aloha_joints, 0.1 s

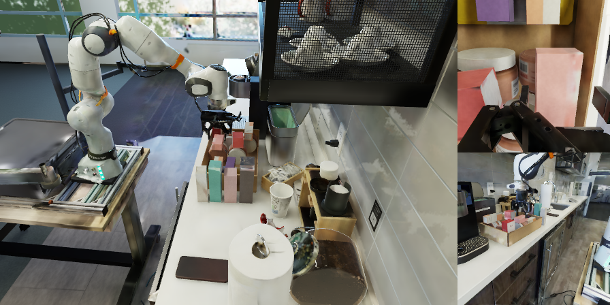R joints -3 6 13 -126 -1 131 -82, 530 93 129, -2 1 -100, -100 -1 2, 72. Camera 729 -1108 862, -10 83 -55, 99 12 0
[-0.050, 0.100, 0.219, -2.194, -0.011, 2.282, -1.426, 0.83]

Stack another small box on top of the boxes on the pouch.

[-0.046, 0.115, 0.217, -2.206, -0.039, 2.325, -1.414, 0.37]
